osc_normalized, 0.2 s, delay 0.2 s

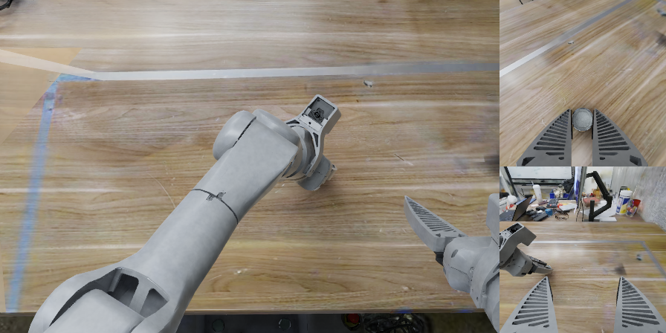R 373 -272 227, 78 -1 -63, 0 -100 1, 118. L 539 -115 37, 39 -32 -87, -64 -77 0, 37. Camera 39 12 1002, 46 -1 -89, -1 -100 0

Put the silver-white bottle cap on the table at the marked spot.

[0.000, 0.000, 0.000, 0.000, 0.000, 0.000, -0.97, -0.001, 0.000, -0.020, 0.000, 0.000, 0.000, 0.50]
